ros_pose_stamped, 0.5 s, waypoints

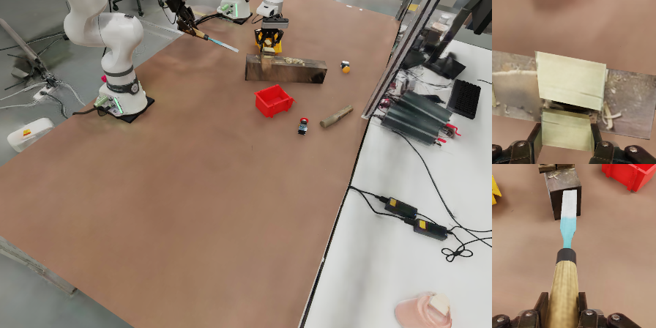R 85 -115 202, 53 14 -83, 27 -96 1, 33. L 404 38 137, 3 -9 -100, -79 -61 4, 49. Camera 848 -1162 870, -23 56 -80, 89 45 6
right_pose: {position: {x: 0.0854, y: -0.1146, z: 0.2020}, orientation: {x: -0.948, y: -0.131, z: -0.287, w: 0.036}}
right_gripper: {position: 0.0330}
left_pose: {position: {x: 0.4038, y: 0.0382, z: 0.1370}, orientation: {x: 0.896, y: -0.441, z: 0.033, w: 0.036}}
left_gripper: {position: 0.0492}

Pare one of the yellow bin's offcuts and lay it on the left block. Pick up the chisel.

right_pose: {position: {x: 0.0856, y: -0.1143, z: 0.2019}, orientation: {x: -0.948, y: -0.131, z: -0.287, w: 0.036}}
right_gripper: {position: 0.0004}
left_pose: {position: {x: 0.4030, y: 0.0398, z: 0.1594}, orientation: {x: 0.897, y: -0.438, z: 0.034, w: 0.036}}
left_gripper: {position: 0.0681}
